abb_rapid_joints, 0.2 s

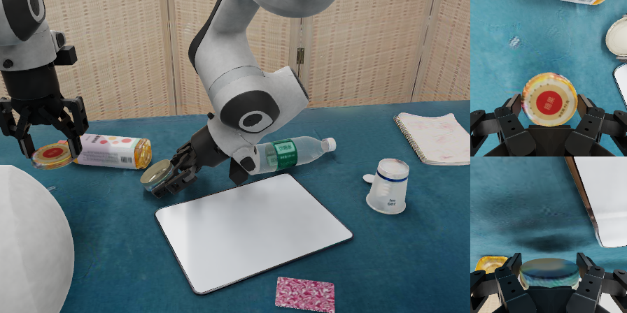R joints 21 42 5 -108 92 143 -4, 562 127 25, 11 76 -64, -99 15 0, 68. L joints 19 7 -12 -135 0 141 -30, 500 299 141, -2 -4 -100, -15 -99 4, 70. Camera -158 51 522, 85 -8 -53, -9 -100 0
T_ROB_R: MoveAbsJ [21.1,42.3,5.3,-107.7,92.4,142.7,-4.3], vmax, fine, tool0;
T_ROB_R: g_MoveTo 67.9;
T_ROB_L: MoveAbsJ [18.7,7.5,-12.3,-135.4,-0.3,141.5,-29.9], vmax, fine, tool0;
T_ROB_L: g_MoveTo 70.0;

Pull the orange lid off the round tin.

T_ROB_R: MoveAbsJ [21.1,44.4,5.4,-105.4,92.5,142.6,-4.5], vmax, fine, tool0;
T_ROB_R: g_MoveTo 27.8;
T_ROB_L: MoveAbsJ [17.9,7.9,-11.9,-134.7,2.8,142.3,-33.1], vmax, fine, tool0;
T_ROB_L: g_MoveTo 30.0;
